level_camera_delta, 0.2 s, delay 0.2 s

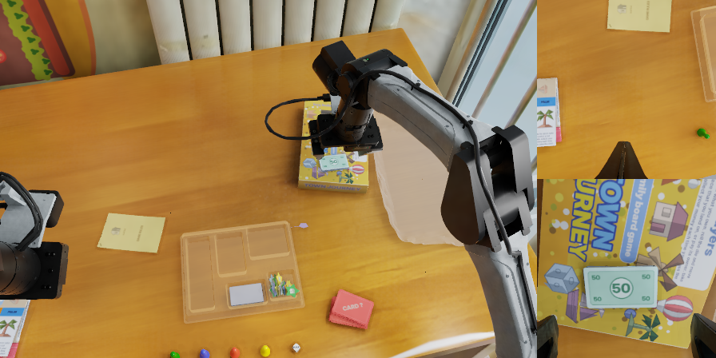R 136 752 574, -5 99 16, 99 3 11, 80. L -294 614 264, 1 93 36, 100 0 -3, 0. Camera 835, 0 83 56, 100 0 0

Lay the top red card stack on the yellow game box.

R500480426510516506501 L500500500500500500500
